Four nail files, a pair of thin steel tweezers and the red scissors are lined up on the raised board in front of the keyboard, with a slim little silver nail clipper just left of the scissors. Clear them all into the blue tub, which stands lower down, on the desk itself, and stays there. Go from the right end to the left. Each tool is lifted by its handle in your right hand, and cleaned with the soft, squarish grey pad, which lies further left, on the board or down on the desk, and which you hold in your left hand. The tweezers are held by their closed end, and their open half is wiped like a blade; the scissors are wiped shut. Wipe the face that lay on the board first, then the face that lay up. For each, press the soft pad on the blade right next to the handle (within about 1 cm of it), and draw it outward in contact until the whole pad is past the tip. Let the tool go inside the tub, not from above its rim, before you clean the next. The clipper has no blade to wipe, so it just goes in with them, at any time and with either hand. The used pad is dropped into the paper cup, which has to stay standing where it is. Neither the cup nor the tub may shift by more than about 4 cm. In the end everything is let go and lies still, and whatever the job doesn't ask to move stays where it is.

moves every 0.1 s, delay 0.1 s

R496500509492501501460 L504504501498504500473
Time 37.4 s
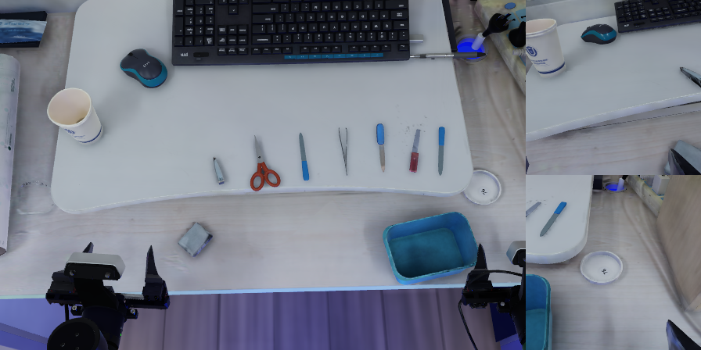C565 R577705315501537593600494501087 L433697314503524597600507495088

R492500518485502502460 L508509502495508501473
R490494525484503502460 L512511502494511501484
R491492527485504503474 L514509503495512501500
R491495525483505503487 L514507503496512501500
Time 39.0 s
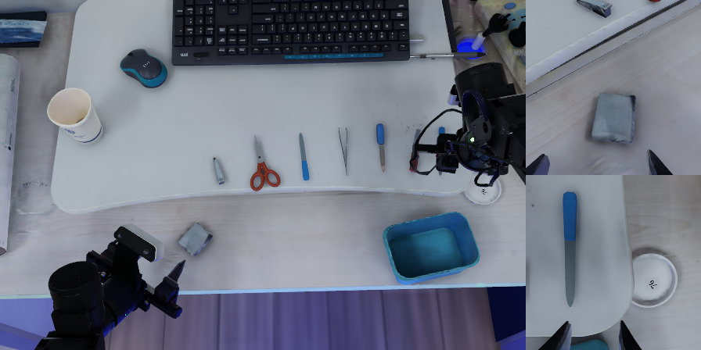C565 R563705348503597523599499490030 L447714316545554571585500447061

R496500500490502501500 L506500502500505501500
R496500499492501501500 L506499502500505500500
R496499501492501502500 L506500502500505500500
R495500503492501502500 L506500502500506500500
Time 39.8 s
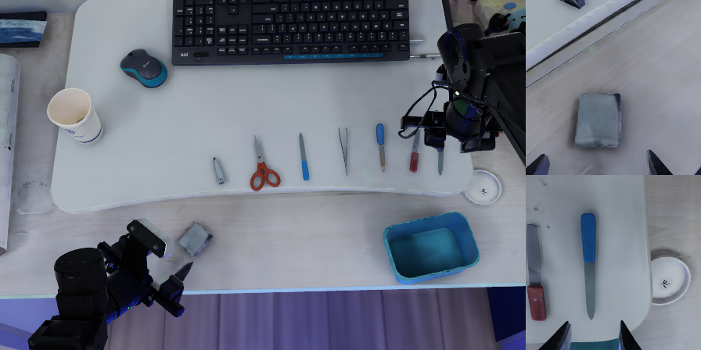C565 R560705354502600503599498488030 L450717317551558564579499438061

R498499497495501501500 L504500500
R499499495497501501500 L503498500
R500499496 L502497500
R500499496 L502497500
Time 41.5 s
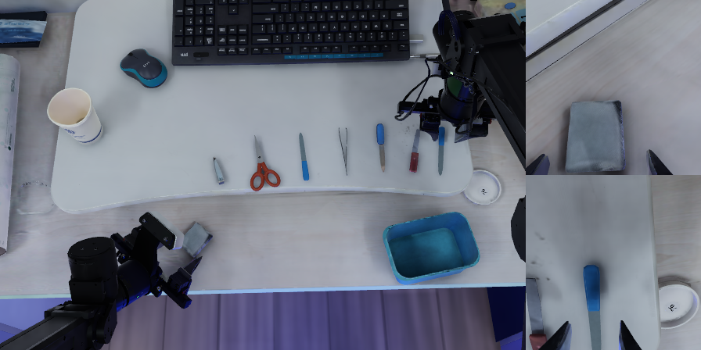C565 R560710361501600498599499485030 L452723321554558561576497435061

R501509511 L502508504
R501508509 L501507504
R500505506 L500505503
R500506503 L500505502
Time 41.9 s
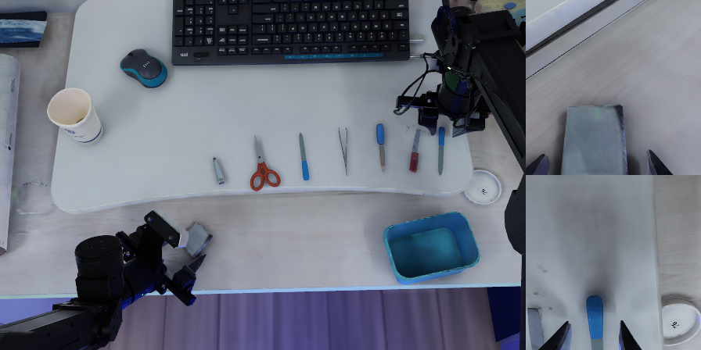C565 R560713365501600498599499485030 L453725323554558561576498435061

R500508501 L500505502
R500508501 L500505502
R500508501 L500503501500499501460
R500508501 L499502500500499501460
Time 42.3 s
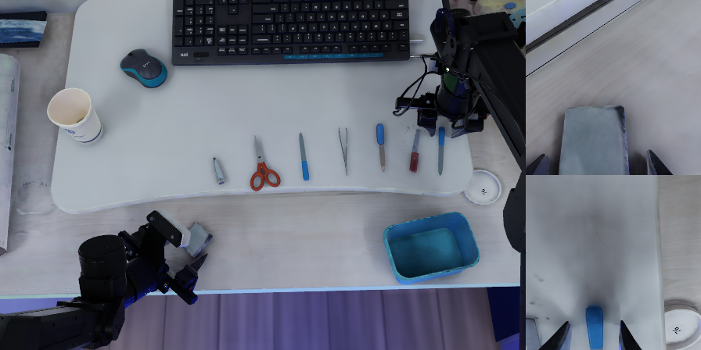C565 R560714365501600498599499485030 L454726323554558561576498435055

R500506501500499500469 L499502500500499501460
R500506501500499500469 L499501500500499501470
R500506500500499499482 L499501501500499501472
R501506500500499499494 L499501500500499500472
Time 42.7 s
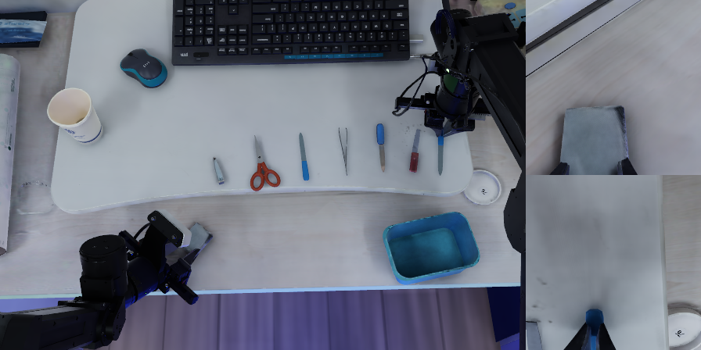C565 R560715365500600499599500485007 L454727323554558561576498435028

R501506500499499499494 L499501500500499500472
R500506500499499499494
R500506499
R501505500
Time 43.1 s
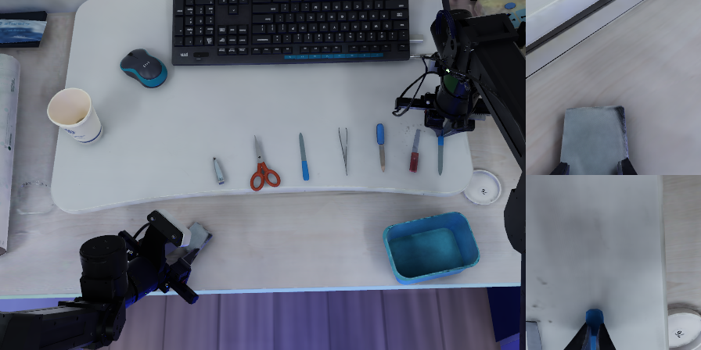C565 R560715365500600499599500486007 L454727324553558562576499436028

R501505500
R501505500
R501505500
R500505500
R500505500
R501505500
R501505500
R501505500
R500505500
R500505500
R501505500
R501500500500502501494 L500486498
R500495500500504502494 L500471497
R500491500501505502494 L500461497
R501491499501504502494 L500475498
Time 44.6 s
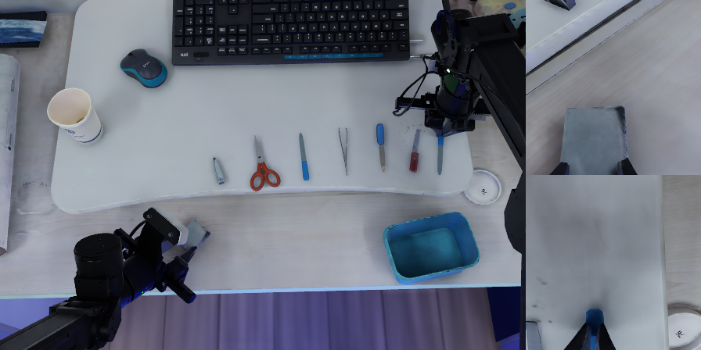C565 R560715365500600499599500484007 L454720323553557563577499436028

R500486500501505502494 L500477496494500497490
R499481500502506503494 L500470496490499495490
R499479501502506503494 L502464497491498493490
R498478500502508504494 L502470494487498491490
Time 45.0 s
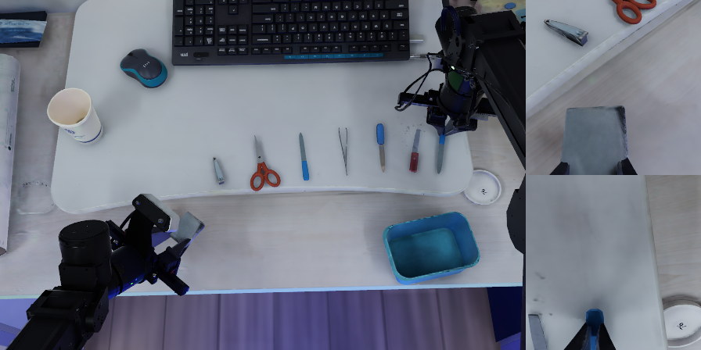C565 R560713365498600499598502479007 L453709322554560559578493437028

R497478500503509505494 L502472494483497489490
R496478500503511506494 L503471496482497487490
R496477500503511507494 L504474496482497487490
R494479499503511507493 L506477497481496487490
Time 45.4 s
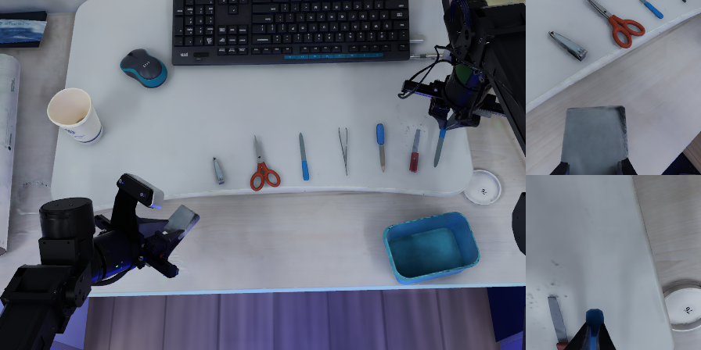C565 R559707365493600501595507469007 L453699322559564550578471445028

R493479499503511507493 L507477499482496487490
R491479499503511506493 L509477501482496486490
R490480499502511506493 L510477502482496486490
R489481499502511507493 L512478504482496486490
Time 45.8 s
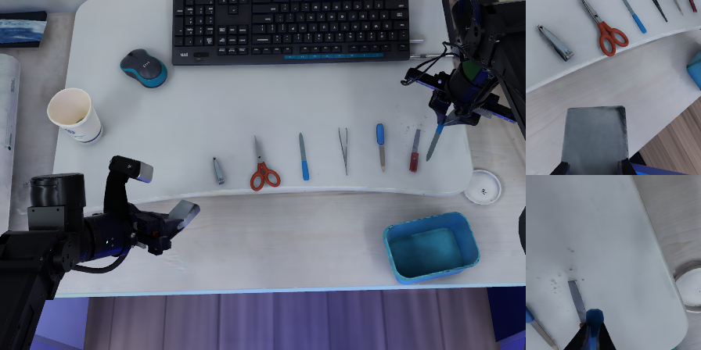C565 R557703365487599504589514457007 L455692322565565539575448460028

R487482498502510508493 L513479506483496487490
R486483497502510508493 L515481508483496487490
R486483498502510507493 L517482509483496486490
R486484499501511507493 L517484510482496486490
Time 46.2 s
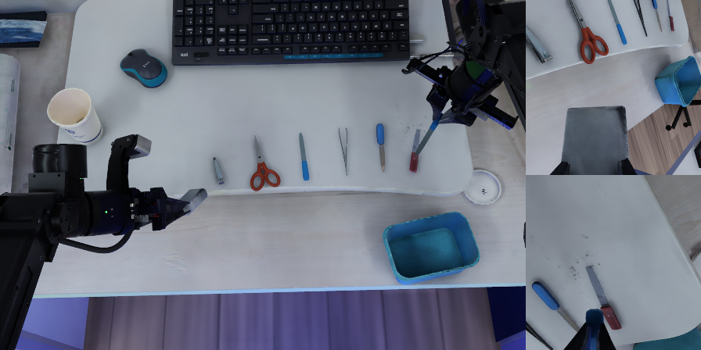C565 R554699364480598507581520445007 L459686326572563529569431478028

R485485498501510508493 L518485510482496486490
R484486497501510508493 L518486511483496486490
R484486498501510508493 L518486511483496486490
R483486499501510508493 L518486512483496486490
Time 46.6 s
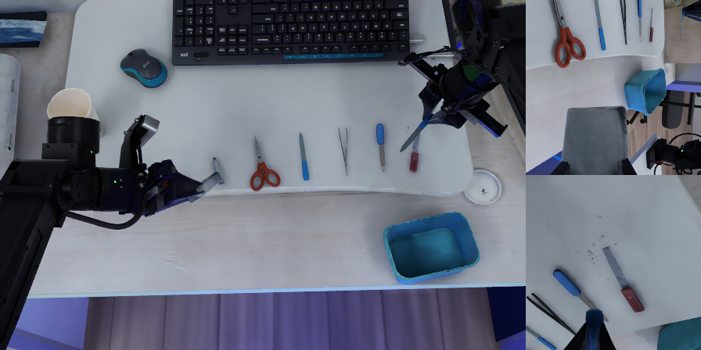C565 R549696363474596509572525436007 L465683330580557520558419500028

R484487498501510508493 L518486512482496486490
R484487498500510508493 L518486512482496485490
R483486498500510508493 L518485512483496485490
R483487498500510508493 L518484513484496486490
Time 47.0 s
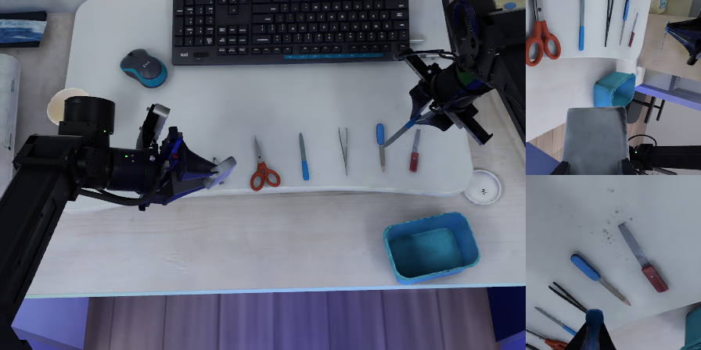C565 R544695362468594511562529427007 L471681335587548513545414524028

R483487497500509509493 L518484514484496486490
R484487498500509509493 L518484513483496486490
R484486498500509509493 L518485513483496485490
R483486498499509509493 L518485513483496485490
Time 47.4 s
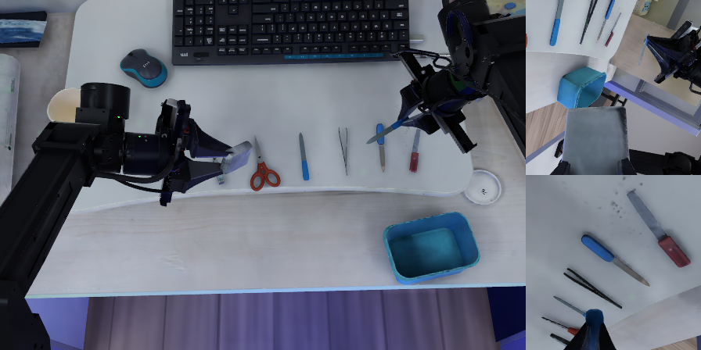C565 R538693360462592513550532420007 L477679341592538509530416546028

R482486498499509509493 L518485513483497485490
R483487498498509509493 L518488512483497486490
R483486497498509509493 L518489512483497486490
R483486497498509509493 L519490511483497486490
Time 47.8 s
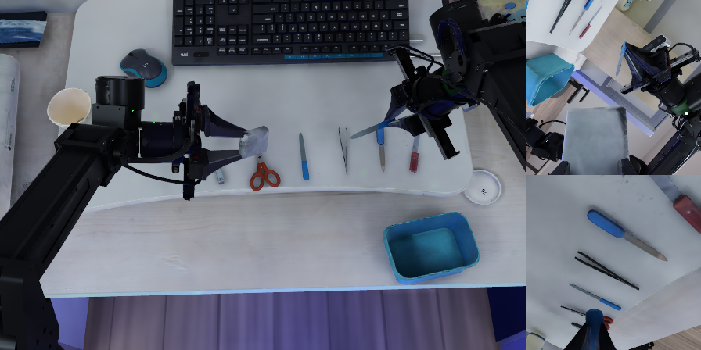C565 R533691359456588514538533414007 L483677346596525508514425565028

R483486498498508509493 L519490511483497486490
R483486498498508509493 L519492510483497486490
R483486497498508509493 L519493509483496486490
R483486497498507509493 L518495507485496488490
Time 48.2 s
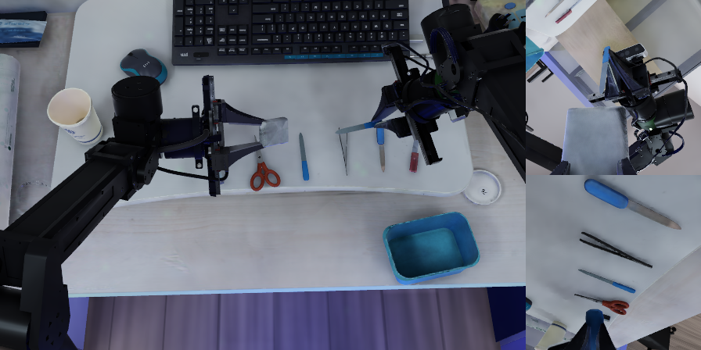C565 R527690358450585515526532409007 L491678350599512510499442581028

R485486498498506509493 L515496506487496489490
R488487499498505507493 L511496505490497491490
R492489499499503505493 L505495504495498495490
R493489499500502504493 L505494503497498496490
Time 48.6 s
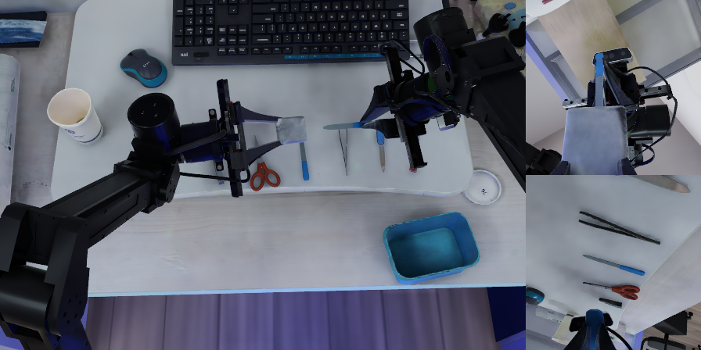C565 R523688357445582515517529406007 L496679352599502513489458590028

R493489499501502504493 L505497503496498496490
R492488499500502505493 L507498502496499495490
R492488499500503505493 L506498502495499495490
R492488499500503505493 L506498502496498495490
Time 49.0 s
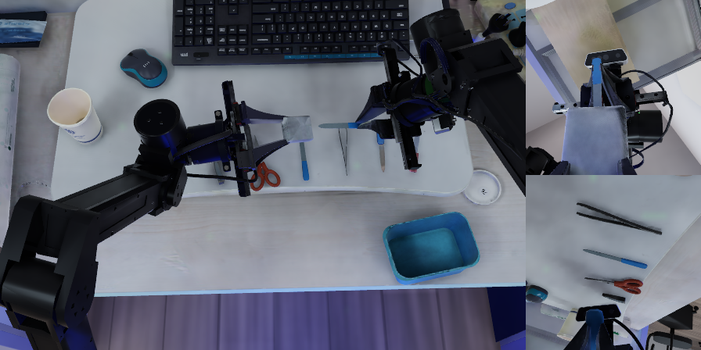C565 R521688357443581516513528405007 L498680353599499514486465593028

R492489499500502504493 L505497503497498496490
R495490500501501504493 L503496502499499497490
R497490500502500503493 L501494501
R497490500502500502493 L500494501
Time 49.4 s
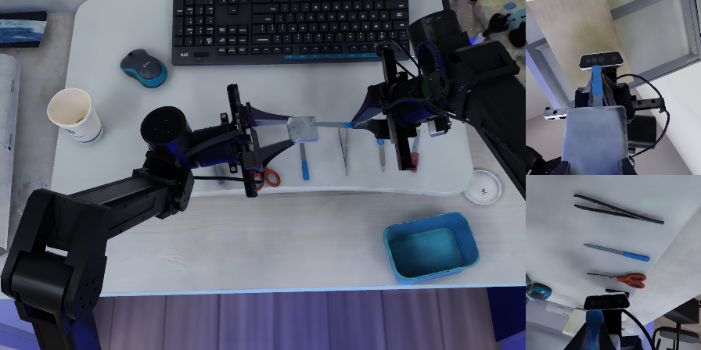C565 R520687357442580516510527404007 L500681353599496516484471594028

R497490500 L500495501
R498490500 L500495501
R498492500 L500495501
R499495500 L500496501
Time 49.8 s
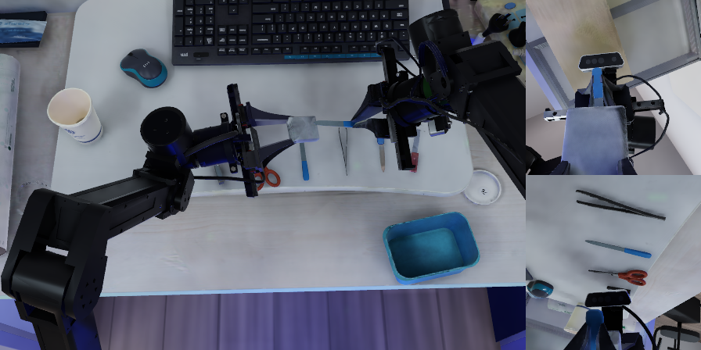C565 R520686356441579517510528404007 L500680353599496516483470594028

R499498500 L500496501
L500497500
hold
hold
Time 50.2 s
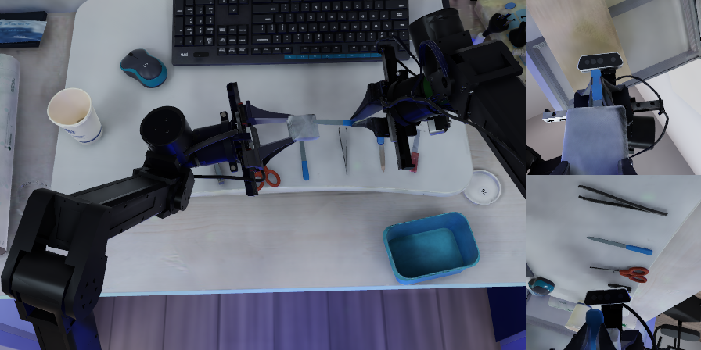C565 R519685356441579517510528405007 L500680353599495516483469594028

hold
L515499500501501496490
L530498500501502493490
L525500499500502494490
L512498499499500497490
L505494501
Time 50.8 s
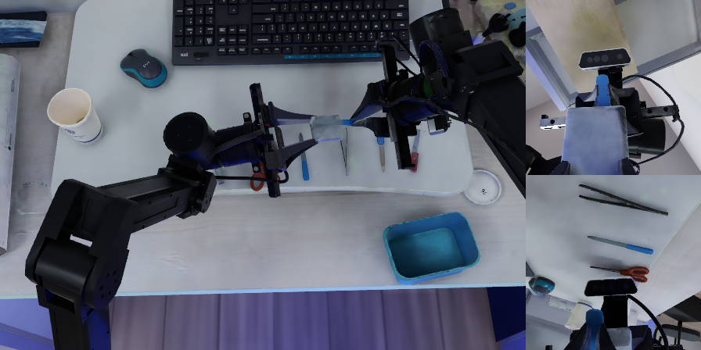C565 R519685356441579517510528405007 L508679352598489513484469594028

L503496502
L503497501
L498496500
L494494498
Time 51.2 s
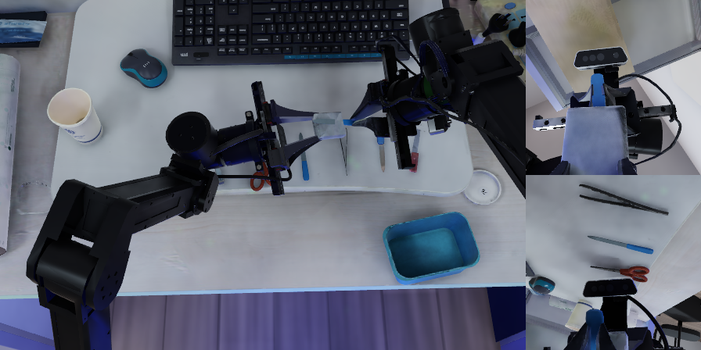C565 R519685357441579517510528405007 L509678353598488515483470594028

L487490496
L483487494
L480485493
L478484492
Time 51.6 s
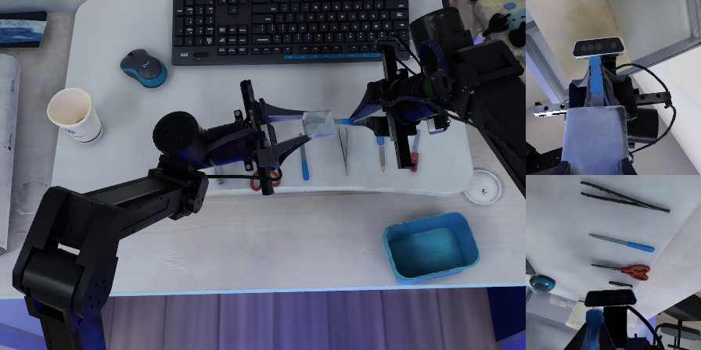C565 R519684357440578517510529405007 L505675352598488515482470594028

L477483492
L478482492
L488483492500500504490
L497486493499499508490
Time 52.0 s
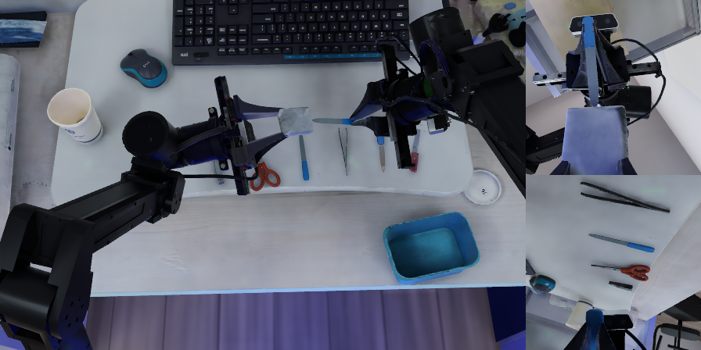C565 R519685357440578517510529405007 L497668349598488516481469593028

L510493496497498512490
L520496499497497513490
L527509504498497509490
L528521508499498505490
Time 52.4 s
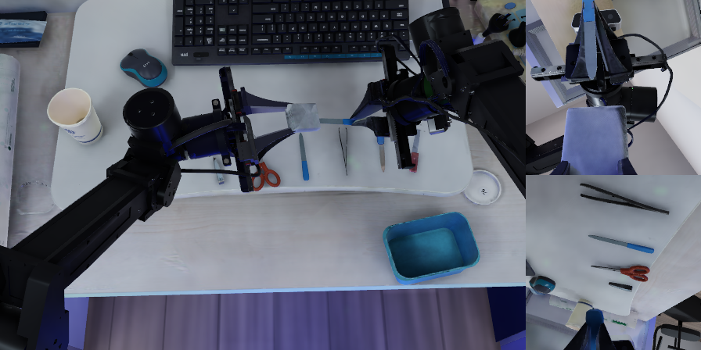C565 R519685357441579517510529405007 L501662348598500518483468593028

L525525510
L520523510
L517519509
L508518507
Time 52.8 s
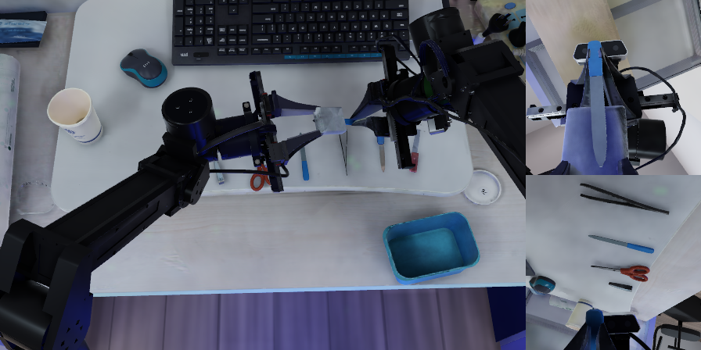C565 R519685357441579517510529405007 L510671351598504519483469594028

L499516505
L496508503
L497506501
L495503499
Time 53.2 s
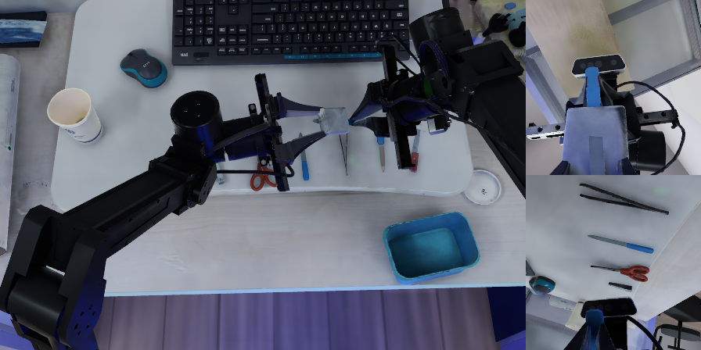C565 R519685356441579517510528405007 L511674353598503520482468593028

L491501498
L485496496
L480491494
L477488493
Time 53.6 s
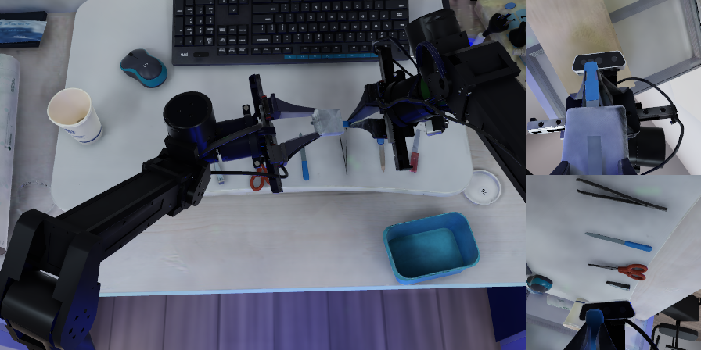C565 R518685356440579517511528405007 L508673352598503520482468593028

L476488492
L476489491
L475489491
L484495494
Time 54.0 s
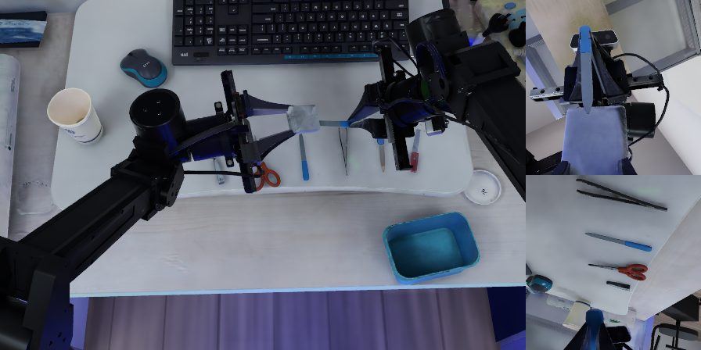C565 R518685356440579517511528405007 L499666349598502520481467593028

L494501496
L500504497
L500503498
L499502499
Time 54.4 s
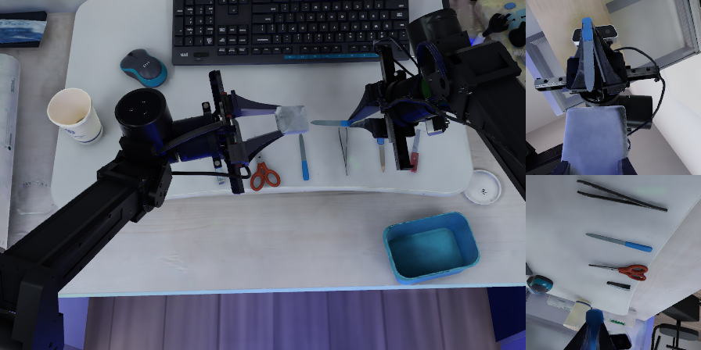C565 R519685356441579517511528405007 L496665348598503520482468593028

hold
hold
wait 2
R510505491499499496493 L498503501500501499490
R519510482498498491493 L496506501500501497490
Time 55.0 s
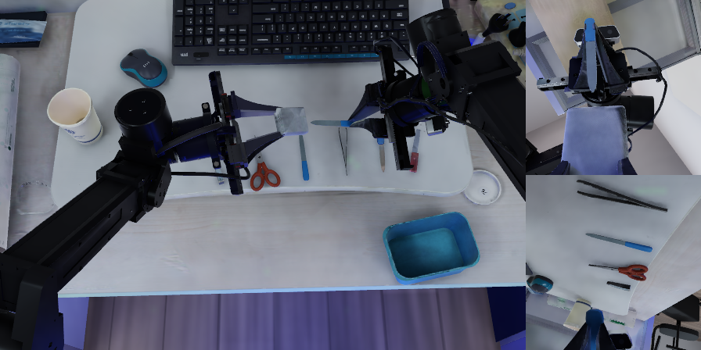C565 R519685356441579516511528405007 L496666348598503519483468593028

R526512474497498487493 L495507502500501496490
R528511473498497487493 L494506502500501496490
R528513473498497487493 L494505502501501496490
R528514474498497486493 L494506502501501496490
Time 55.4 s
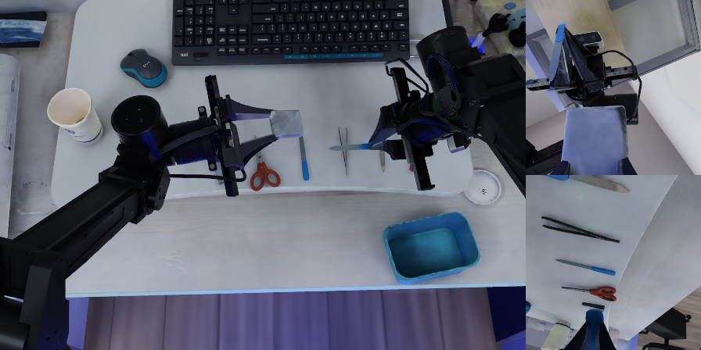C565 R527689347452587512517523404007 L494669349598499518483469593028

R527513474498497486493 L495506502500501496490
R528512474498497486493 L495505502500501496490
R528513473498498487493 L494505502500501496490
R528513473497498487493 L494505502501501496490
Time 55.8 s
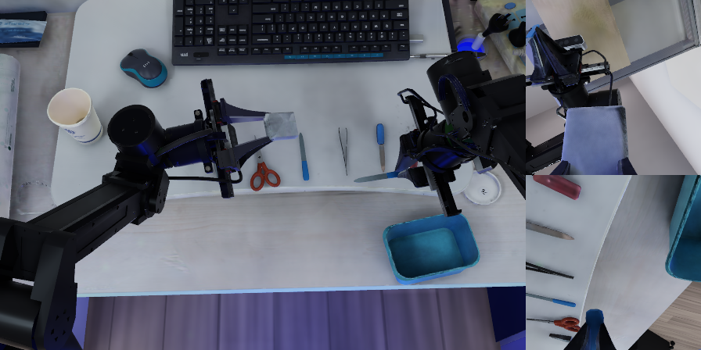C565 R537694338467594509523517404007 L492671349598495517483469594028

R528513474497498486493 L494506502501501496490
R529513474497497486493 L494506502500501496490
R528516475497497486493 L496503502
R526519476497497486493
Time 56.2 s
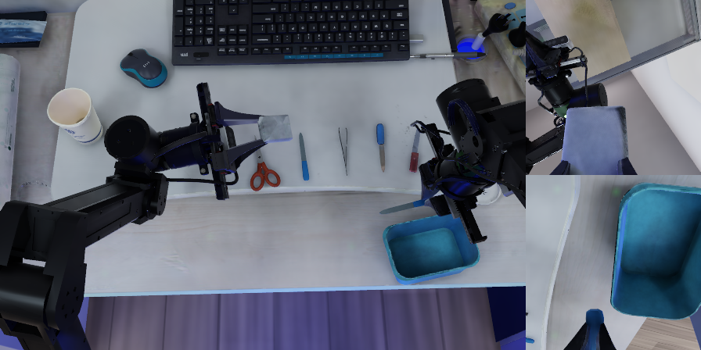C565 R547699328482598505528510404007 L490674350598490515483469594028

R522525480498497486493
R519529484498497486493
R512531491499498488493
R508529496499499491493
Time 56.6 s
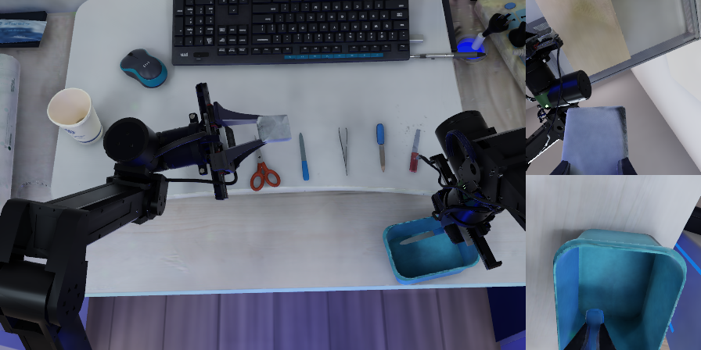C565 R555709321498600501531502405007 L489674350598490514483469594028

R505524499499499493493
R504519499500500495493
R503516499
R503514499
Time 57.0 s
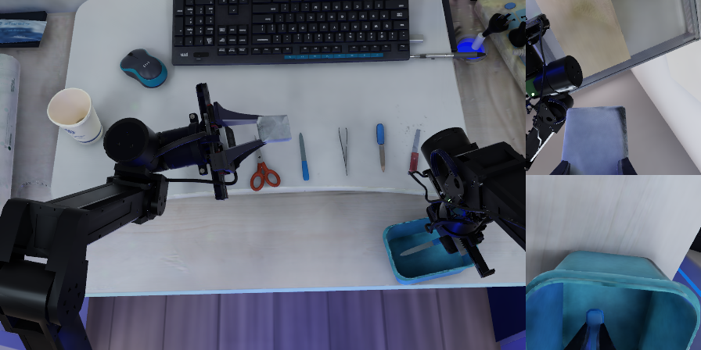C565 R556717320504600501533499406007 L489674350598490514483470594028

R502512499
R503510498
R503509498
R503509498
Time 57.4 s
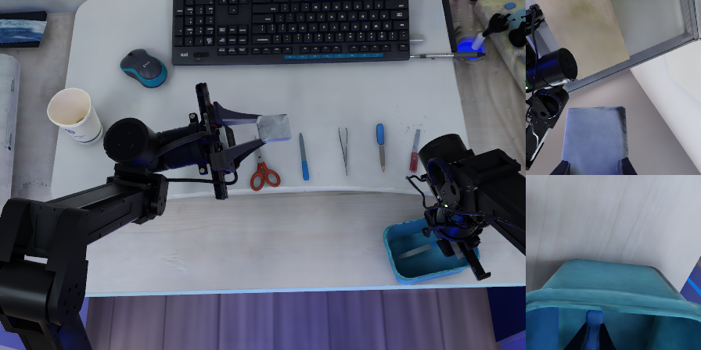C565 R556721320504600501533500406007 L489674350598490515483470594028

R503507498
R503505498
R503504498
R503504498499500498514
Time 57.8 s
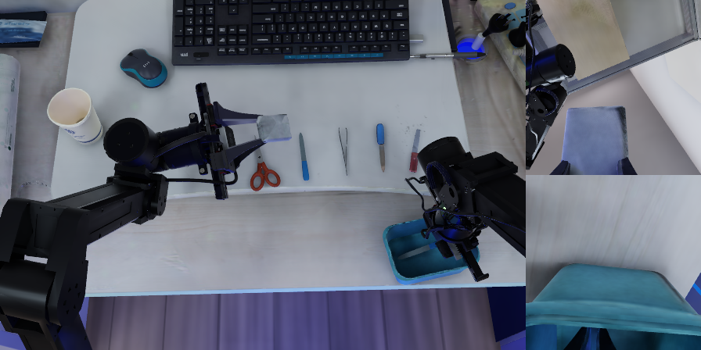C565 R556723321504600501533500406007 L489674350598490515483470594028

R503504498499500498510
R503503497499500498507
R503502497
R503502497
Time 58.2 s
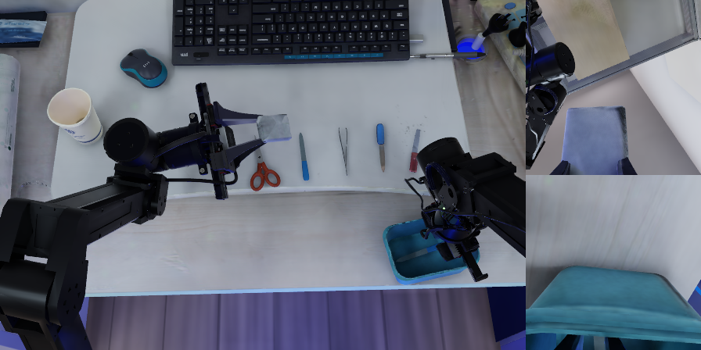C565 R556723321504600501533500406016 L489674350598490515483470594028

R503502497
R503502497
R503501498
R502500498
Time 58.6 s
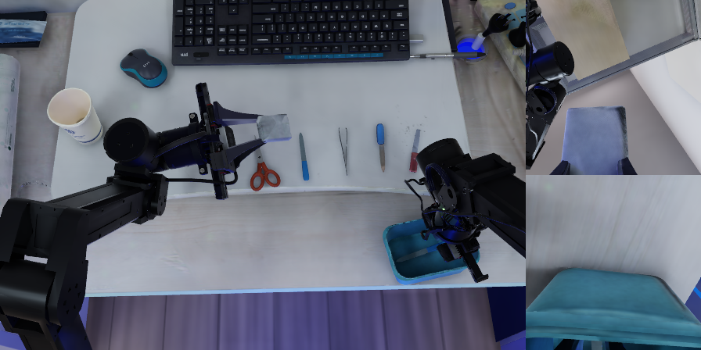C565 R556724320505600501533499406016 L489674350598490515483470594028

hold
hold
R500478500500497500500
R500456500500493500500
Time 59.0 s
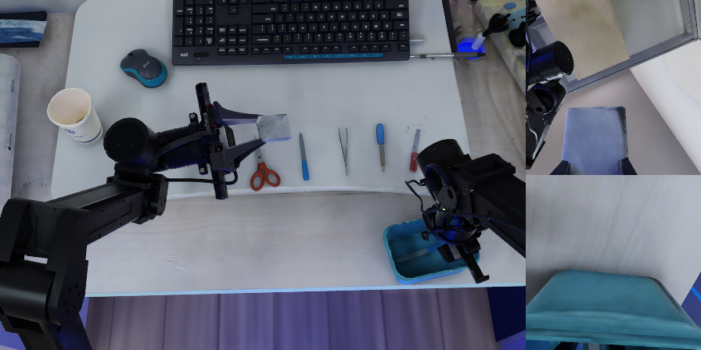C565 R556723320506600500533498406016 L489674350598490515483470594028

R500451503501486500513
R500461502499480499513
R498472507499477499508
R496476514499477500500
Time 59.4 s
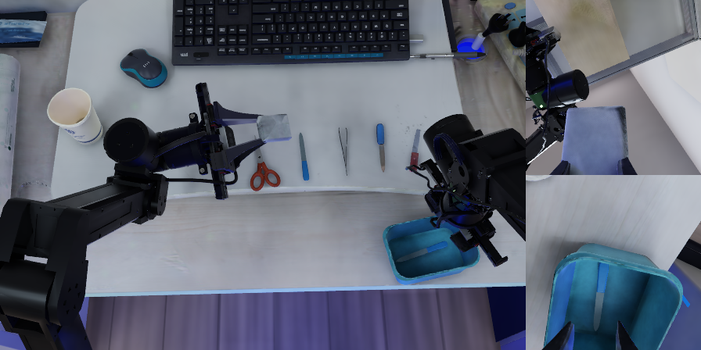C565 R556707322506600502548499412028 L489674350598490515483470594028

R494486522500477500500
R492493525500476500500
R491500527500476500500
R491504528500476500500
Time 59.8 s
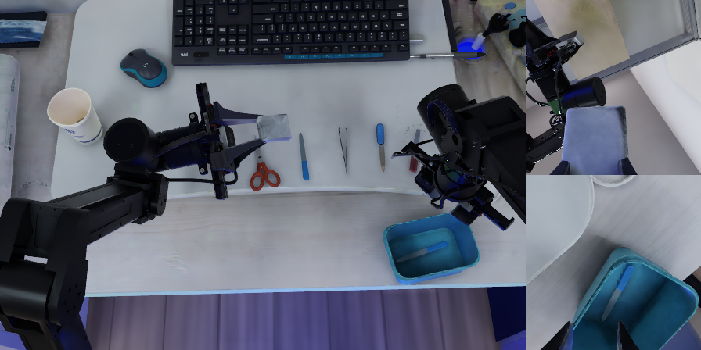C565 R553703330505600503571499430028 L489674350598489515483470594028

R491506529500476500500
R491506530501477501500
R492506528501478501500
R492505524501481501500
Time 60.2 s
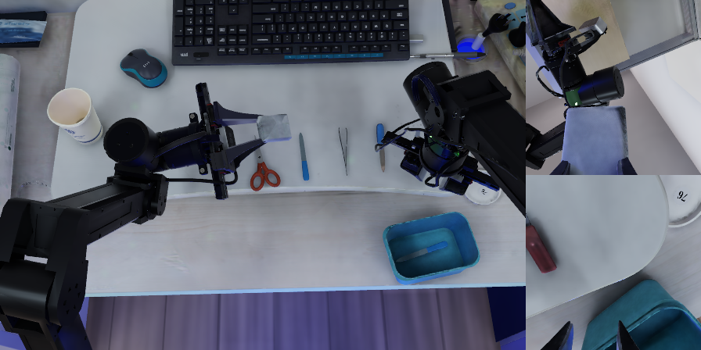C565 R551706341505600504588497452028 L489674350598489515483470594028

R493504519501484501500
R495501512501490502500
R495501510501492502500
R495500511501493502500
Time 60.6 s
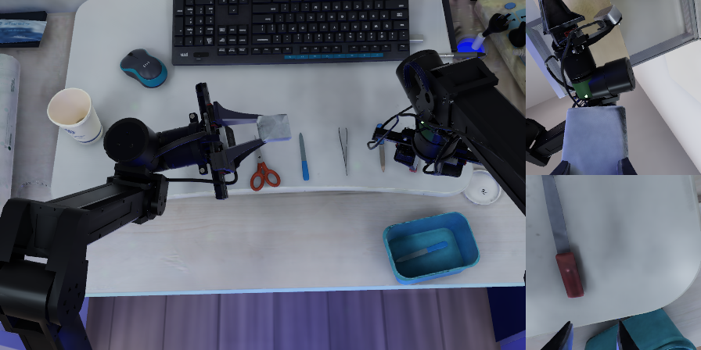C565 R549708346505600504594497467028 L489674350598489515483470594028

R495501511501493502500
R496501510500493502500
R496500509500493502500
R496500508500493501500
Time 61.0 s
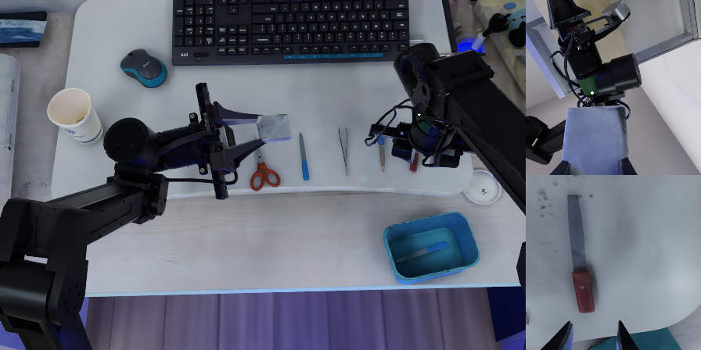C565 R549709350504600505597497475028 L489674350598489515483470594028

R496501508501494501500
R496500505501496502500
R496499503501498502500
R497498503
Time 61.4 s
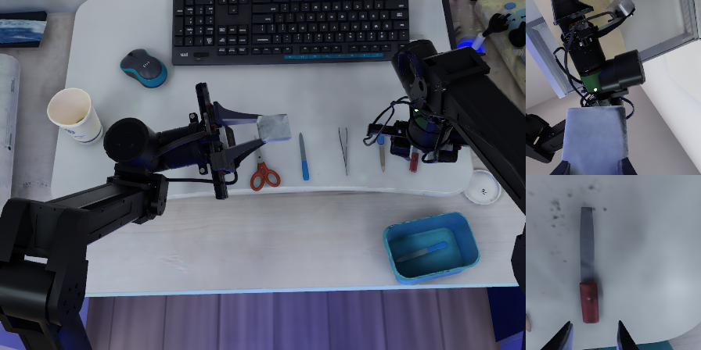C565 R548709351504600505598497480028 L489674350598489515483470594028

R497498503
R497498503
R497498503
R498499502
hold
